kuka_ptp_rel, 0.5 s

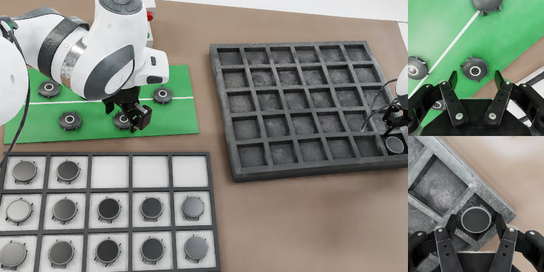R joints -9 7 -14 -129 2 136 19, 497 -606 46, 0 0 -100, -66 -75 0, 60. L joints -43 27 5 -102 -3 129 7, 538 35 22, 0 0 -100, -65 -76 0, 70. Camera 3 -1 858, 51 -15 -85, -4 -99 15

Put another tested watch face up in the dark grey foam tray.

R: GRIP(60.4)
L: PTP_REL {A1 -0.23, A2 0.10, A3 0.21, A4 0.14, A5 0.08, A6 -0.06, A7 0.10}
L: GRIP(30.2)
